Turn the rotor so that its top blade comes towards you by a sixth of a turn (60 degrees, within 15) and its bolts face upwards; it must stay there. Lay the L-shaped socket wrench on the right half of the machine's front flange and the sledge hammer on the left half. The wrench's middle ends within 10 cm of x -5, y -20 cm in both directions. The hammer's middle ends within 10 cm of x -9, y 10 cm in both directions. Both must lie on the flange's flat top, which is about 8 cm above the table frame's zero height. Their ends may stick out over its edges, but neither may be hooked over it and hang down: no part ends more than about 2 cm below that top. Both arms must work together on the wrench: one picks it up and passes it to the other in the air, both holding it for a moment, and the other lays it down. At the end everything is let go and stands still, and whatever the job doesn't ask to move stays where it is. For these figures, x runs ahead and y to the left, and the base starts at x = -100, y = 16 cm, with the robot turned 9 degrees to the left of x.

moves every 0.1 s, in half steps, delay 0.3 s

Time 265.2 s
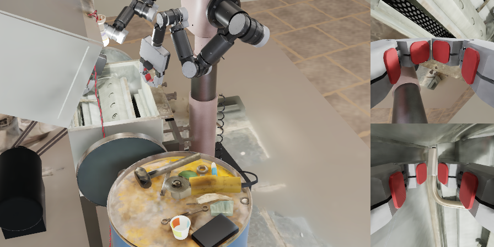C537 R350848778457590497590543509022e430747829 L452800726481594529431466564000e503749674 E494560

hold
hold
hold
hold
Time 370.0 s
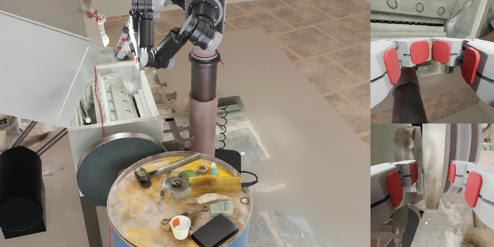C537 R399825844449585486474500597062e492766892 L437800766498594534472466590000e457749695 E524560

R477490494501500498500
R475490493
R473488493501500498500
R479490493
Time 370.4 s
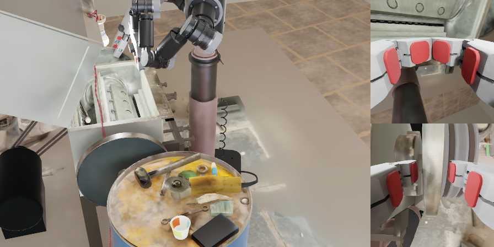C537 R393822842452586487474500597062e485761889 L437800766498594534472466590000e457749695 E524560

R479490493501500498500
R479494495501500496500e474474495
R479492495e475474498
R482492496
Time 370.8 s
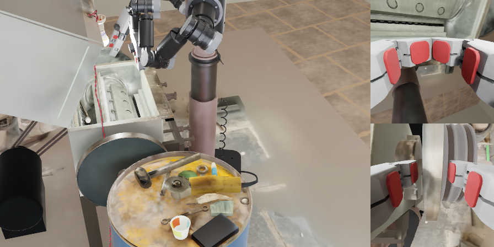C537 R388820841453587487474500597062e480757886 L437800766498594534472466590000e457749695 E524560

R485496495501500498500
R489498496
R488496498
R488498498
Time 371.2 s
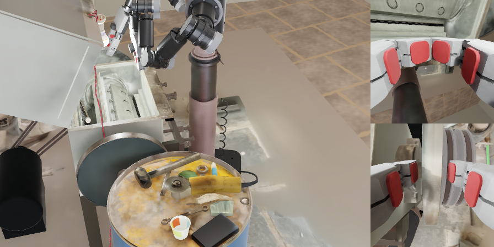C537 R384819840455588488474500597062e476753885 L437800766498594534472466590000e457749695 E524560

R489498496
R489498496501500498500e487480502
R491498497e486478504
R492496499
